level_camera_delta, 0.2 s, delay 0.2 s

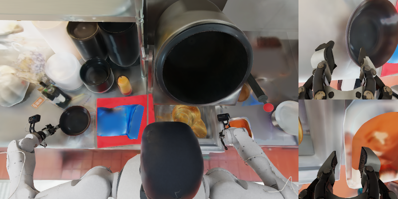R 496 1209 199, 18 96 23, 97 -21 11, 44. L -575 1170 226, 24 79 57, 89 -40 19, 46. Camera 1256, 0 94 33, 100 -1 0

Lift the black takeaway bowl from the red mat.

R500500500500500500501 L509525516499501500501
